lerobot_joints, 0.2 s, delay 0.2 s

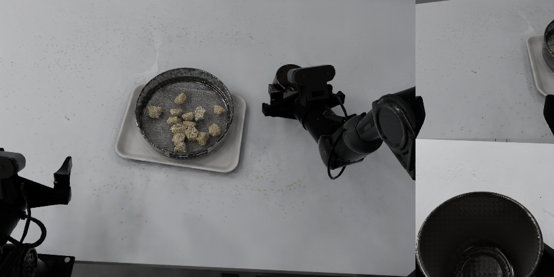R joints 24 119 -38 4 -52 7, 423 -136 66, 86 28 -43, 29 -96 -4, 75. L joints 4 5 1 -3 26 1, 172 307 143, 90 4 -44, -1 -100 -9, 105. Camera -97 -5 726, 50 4 -87, 9 -100 0
{"right_j1.pos": 23.8, "right_j2.pos": 119.2, "right_j3.pos": -37.8, "right_j4.pos": 3.8, "right_j5.pos": -52.2, "right_j6.pos": 7.5, "right_grip.pos": 71, "left_j1.pos": 3.9, "left_j2.pos": 5.3, "left_j3.pos": 0.6, "left_j4.pos": -3.5, "left_j5.pos": 26.0, "left_j6.pos": 0.6, "left_grip.pos": 100}

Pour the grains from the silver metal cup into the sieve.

{"right_j1.pos": 23.2, "right_j2.pos": 123.0, "right_j3.pos": -37.2, "right_j4.pos": 2.9, "right_j5.pos": -55.3, "right_j6.pos": 5.7, "right_grip.pos": 68, "left_j1.pos": 3.9, "left_j2.pos": 5.3, "left_j3.pos": 0.6, "left_j4.pos": -3.5, "left_j5.pos": 26.0, "left_j6.pos": 0.6, "left_grip.pos": 100}
